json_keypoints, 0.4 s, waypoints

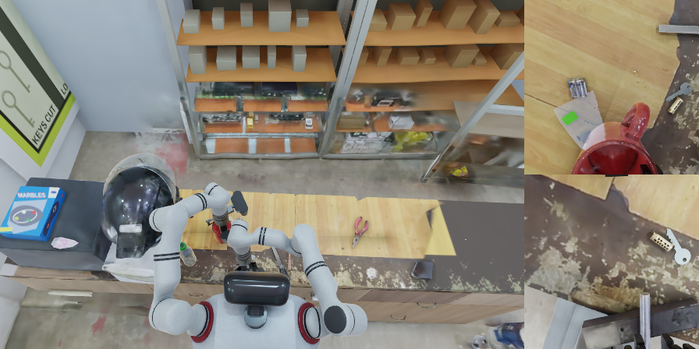R 215 43 64, -16 -7 -99, 37 -93 0, 22. L 366 145 117, -4 0 -100, -92 -39 3, 4. Camera -138 -9 1342, 55 0 -83, 2 -100 1
{"right": {"points": [234.3, 50.5, 182.5, 207.4, 61.8, 64.2, 223.0, 23.2, 64.3]}, "left": {"points": [369.9, 145.4, 236.8, 354.5, 140.7, 117.3, 376.8, 150.1, 116.5]}}

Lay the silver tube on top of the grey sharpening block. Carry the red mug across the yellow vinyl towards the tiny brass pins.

{"right": {"points": [234.2, 50.3, 182.5, 207.1, 62.3, 64.3, 223.2, 22.4, 64.4]}, "left": {"points": [381.2, 129.8, 247.4, 371.6, 129.1, 127.3, 391.5, 130.0, 127.4]}}
